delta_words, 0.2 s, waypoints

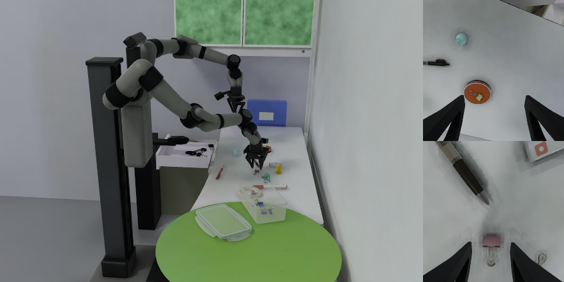R 209 796 1839, 8 98 16, 90 0 -45, 38. L 123 619 2125, 1 100 0, -24 0 97, 60. Camera 815, 0 34 94, 100 0 0

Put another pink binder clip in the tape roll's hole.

R down 10 near 1 tipaway 0 open 1 L right 0 tipaway 0 open 1
